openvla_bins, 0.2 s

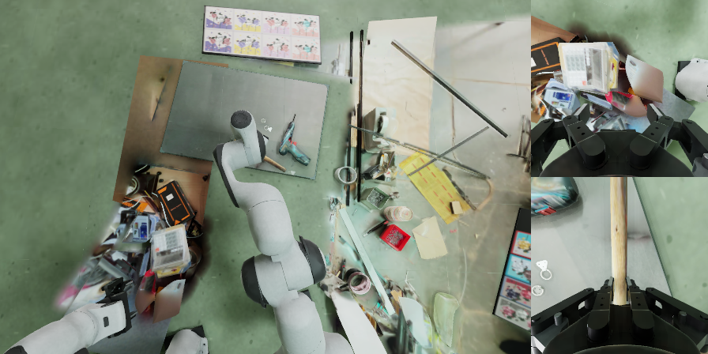R -75 -137 1006, 1 15 99, -54 84 -12, 16. L -429 386 684, 1 17 99, 26 95 -16, 85. Camera 1044, 0 -14 -99

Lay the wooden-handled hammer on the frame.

127 128 134 128 128 128 0 128 128 128 128 128 128 255
